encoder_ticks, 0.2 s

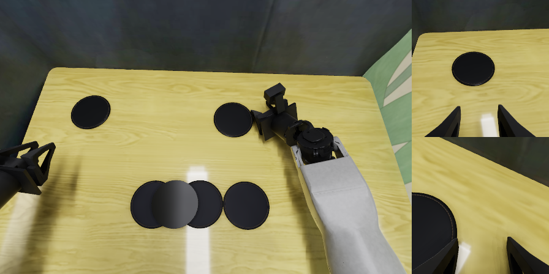R joints 6 -24 6 92 -4 -22 22, 592 -264 16, 77 34 -53, 47 -88 12, 49. L joints -32 11 3 -127 10 33 4, 430 243 129, 87 -13 -47, -14 -99 1, 38. Camera 274 -106 547, 40 0 -92, 0 -100 0
2111,1778,2122,3097,1999,1803,2302,49,1682,2179,2082,603,2157,2420,2091,38

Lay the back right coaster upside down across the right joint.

2116,1790,2136,3111,2008,1781,2288,50,1685,2180,2081,605,2156,2418,2091,38
